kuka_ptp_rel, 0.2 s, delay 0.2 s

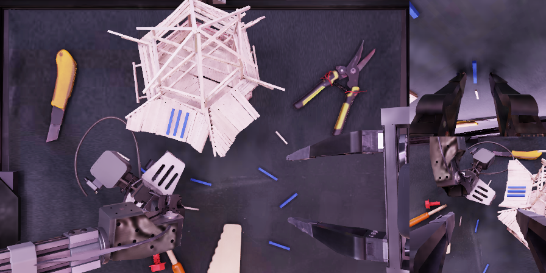R joints -27 -28 25 37 45 -41, 98 -100 350, -3 85 -52, 100 -1 -7, 57. L joints 3 27 13 19 72 -150, 81 122 13, 27 35 -90, -79 61 0, 30. Camera 146 -8 698, 2 1 -100, -1 -100 -1

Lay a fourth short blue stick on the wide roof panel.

R: GRIP(57.1)
L: PTP_REL {A1 0.12, A2 0.05, A3 -0.18, A4 -0.17, A5 0.27, A6 0.39}
L: GRIP(0.5)
